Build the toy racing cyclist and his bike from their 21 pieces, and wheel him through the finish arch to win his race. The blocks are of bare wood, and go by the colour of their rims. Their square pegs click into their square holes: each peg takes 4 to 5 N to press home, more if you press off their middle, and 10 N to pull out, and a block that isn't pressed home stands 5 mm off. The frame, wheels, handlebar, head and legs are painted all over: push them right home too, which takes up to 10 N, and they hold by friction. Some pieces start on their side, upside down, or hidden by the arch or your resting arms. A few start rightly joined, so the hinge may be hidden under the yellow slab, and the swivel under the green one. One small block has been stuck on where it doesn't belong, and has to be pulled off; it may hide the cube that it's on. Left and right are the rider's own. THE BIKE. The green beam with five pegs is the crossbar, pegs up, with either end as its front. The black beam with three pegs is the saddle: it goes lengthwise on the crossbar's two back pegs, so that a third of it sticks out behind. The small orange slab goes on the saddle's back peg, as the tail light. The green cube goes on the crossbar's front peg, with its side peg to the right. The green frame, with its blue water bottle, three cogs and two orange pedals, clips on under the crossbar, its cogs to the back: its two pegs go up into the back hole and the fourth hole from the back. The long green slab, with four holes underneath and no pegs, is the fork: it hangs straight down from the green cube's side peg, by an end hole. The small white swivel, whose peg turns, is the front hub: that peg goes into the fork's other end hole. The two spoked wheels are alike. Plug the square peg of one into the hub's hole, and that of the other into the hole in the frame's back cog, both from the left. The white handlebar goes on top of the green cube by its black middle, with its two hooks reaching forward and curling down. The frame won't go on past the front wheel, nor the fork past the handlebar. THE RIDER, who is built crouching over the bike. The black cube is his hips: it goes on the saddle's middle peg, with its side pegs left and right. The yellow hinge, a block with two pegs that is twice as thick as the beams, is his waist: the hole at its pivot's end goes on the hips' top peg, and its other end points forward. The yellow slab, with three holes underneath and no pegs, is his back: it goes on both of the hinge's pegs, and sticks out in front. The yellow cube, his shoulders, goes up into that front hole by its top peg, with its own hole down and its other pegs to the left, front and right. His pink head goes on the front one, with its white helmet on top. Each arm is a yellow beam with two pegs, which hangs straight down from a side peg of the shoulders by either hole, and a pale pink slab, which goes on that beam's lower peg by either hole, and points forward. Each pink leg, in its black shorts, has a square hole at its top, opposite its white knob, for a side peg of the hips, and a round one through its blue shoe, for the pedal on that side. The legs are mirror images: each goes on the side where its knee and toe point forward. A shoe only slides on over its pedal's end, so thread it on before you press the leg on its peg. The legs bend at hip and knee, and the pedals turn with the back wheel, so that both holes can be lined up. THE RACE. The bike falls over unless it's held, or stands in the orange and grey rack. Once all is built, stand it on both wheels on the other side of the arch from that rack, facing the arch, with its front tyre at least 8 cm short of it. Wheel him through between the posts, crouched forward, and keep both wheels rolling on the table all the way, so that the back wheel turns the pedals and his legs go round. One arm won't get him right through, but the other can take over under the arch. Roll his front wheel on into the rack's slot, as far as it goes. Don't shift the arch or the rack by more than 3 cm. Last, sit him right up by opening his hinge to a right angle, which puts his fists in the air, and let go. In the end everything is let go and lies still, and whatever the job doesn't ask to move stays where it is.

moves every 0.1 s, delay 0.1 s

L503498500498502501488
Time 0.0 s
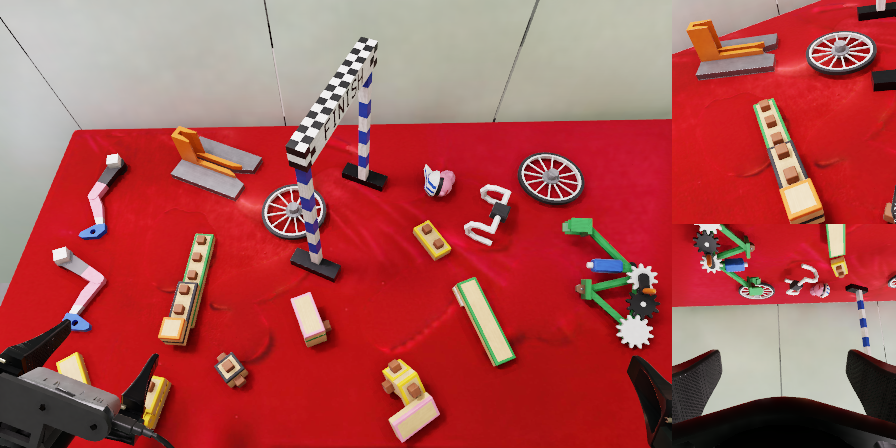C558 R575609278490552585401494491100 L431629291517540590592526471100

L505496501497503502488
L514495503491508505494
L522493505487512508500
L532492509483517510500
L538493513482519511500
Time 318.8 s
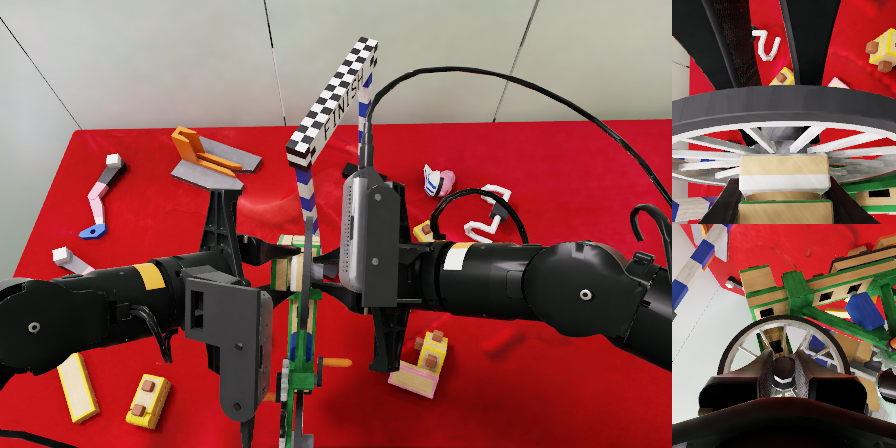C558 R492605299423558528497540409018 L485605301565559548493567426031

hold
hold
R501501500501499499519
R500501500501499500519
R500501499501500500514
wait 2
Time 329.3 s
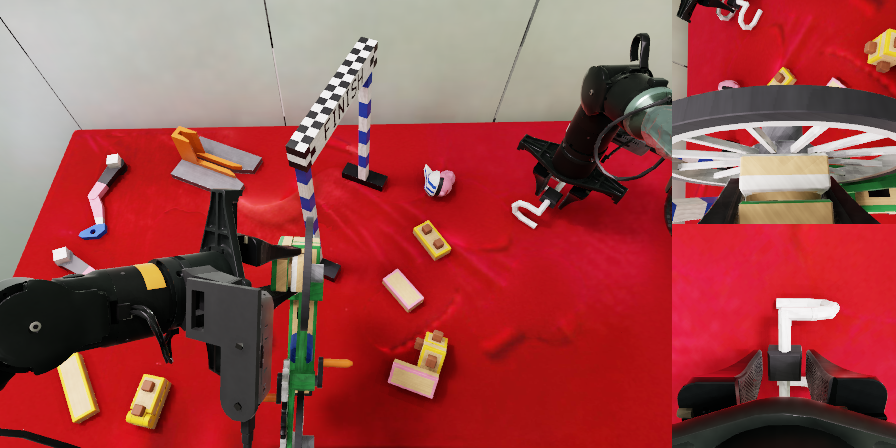C558 R582662361498600502424497565030 L485606301565559547493567426031

R500500500500500500476
R500500500500500500476
R500500500500500500476
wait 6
L496502502499498500490
L493503504497497500490
L483508509494491499490
L475512512490487499490
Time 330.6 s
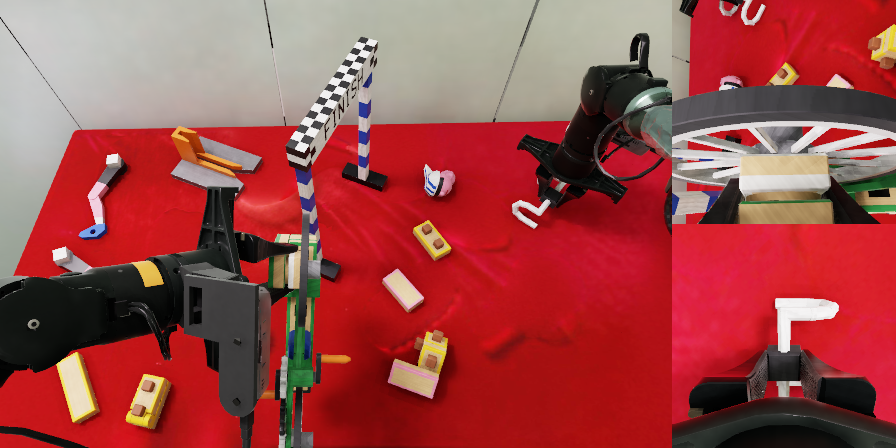C558 R582662361498600502424497565025 L484606302564560549495567425031

L469516512486484498490
L466520511484483498490
L464521508483482497490
L464521506483481496490
L465520504483481495490
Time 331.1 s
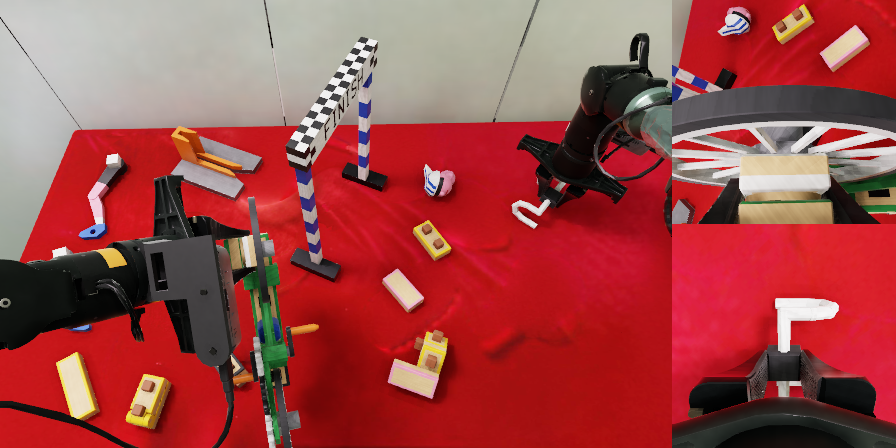C558 R582662361498600502424497565025 L470610309553566554516555418031

L466520502483481495490
L467519500484481494490
L468519497484481493490
L474517495484482491490
L481515493483482489490
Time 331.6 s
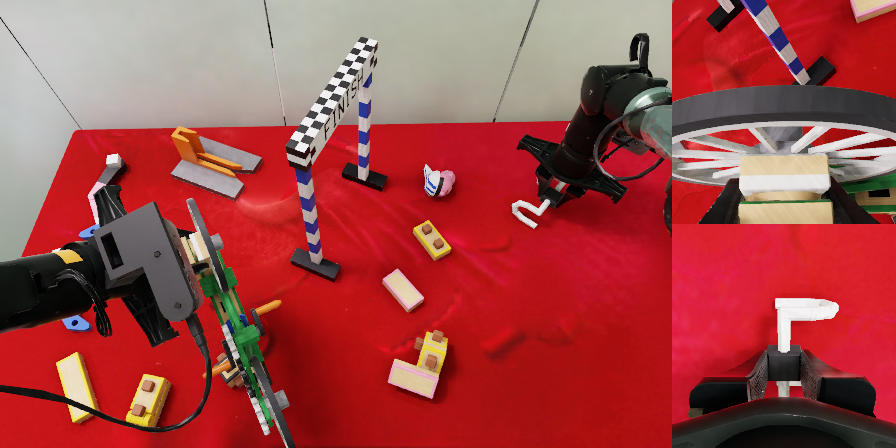C558 R582662361498600502424497565025 L455616312542572556542539418031

L494511490483484486490
L503508489483485484490
L509506488482487483490
L512505488482487482490
L514504487482488481490
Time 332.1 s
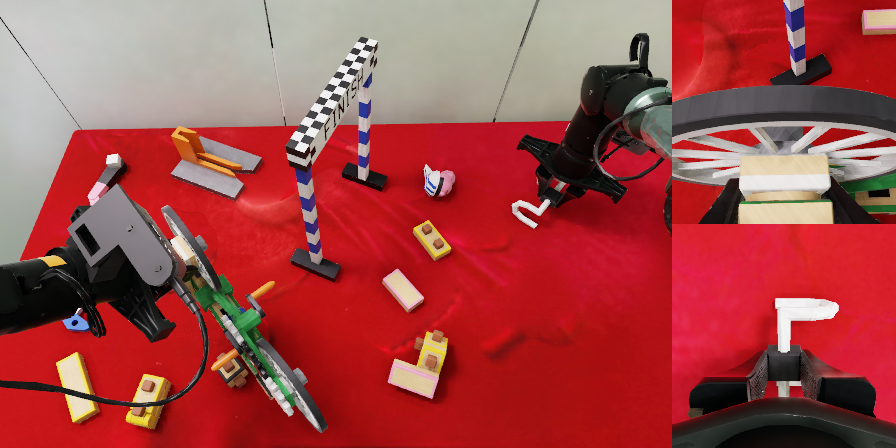C558 R582662361498600502424497565025 L452617311543574552565516425031

L514503488482487481490
R500496500 L514504487481488481490
R500492500 L514503487481488482490
R500481501501500500490 L515503487481488482490
R500470501502499499490 L515503487480488482490
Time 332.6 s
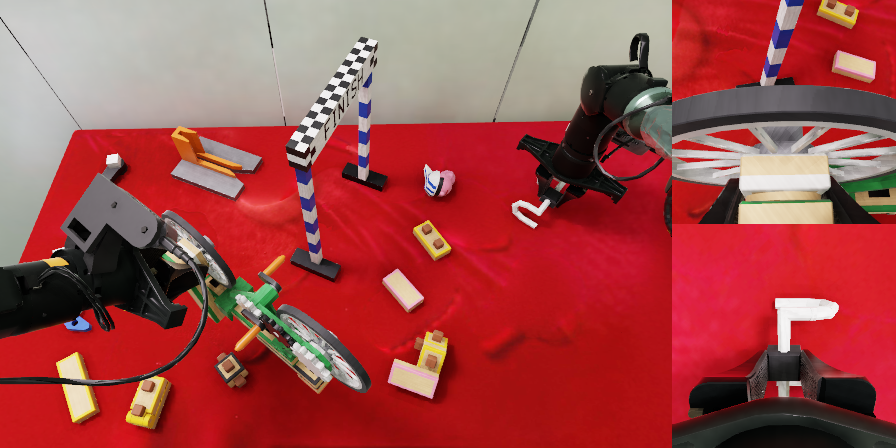C558 R582662360498600501424498565025 L456616309551572547579484440031

R499459503507496497490 L516502487480489481490
R498453506513494495490 L516502487480489481490
R494446505520488491490 L516502486480489482490
R491442504526483488490 L516502486479490482490
R489437505532479486490 L516501486479490482490
